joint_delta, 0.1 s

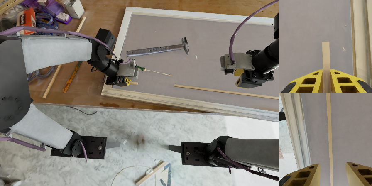R joints -18 89 72 -74 -3 -102, 253 -322 124, -1 6 -100, 100 -10 -2, 31. L joints -16 103 57 -39 31 77, 275 80 25, -7 -53 -85, -100 10 2, 8. Camera 27 -8 545, 35 6 -93, 5 -100 -4

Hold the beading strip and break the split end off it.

R499496501502531504501 L508508486527527517492
